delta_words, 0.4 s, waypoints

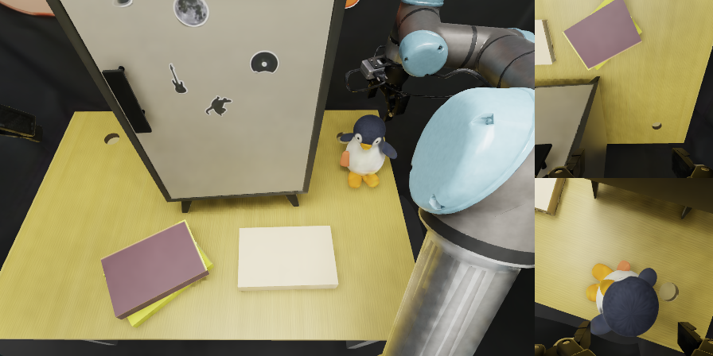R 301 634 626, 0 100 0, -31 0 95, 88. L -381 350 299, 0 89 45, -100 0 0, 88. Camera 902, -1 85 53, 100 1 0

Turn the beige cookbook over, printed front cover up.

R down 1 L right 84 down 97 near 16 tipnear 5 ccw 17 tipright 13
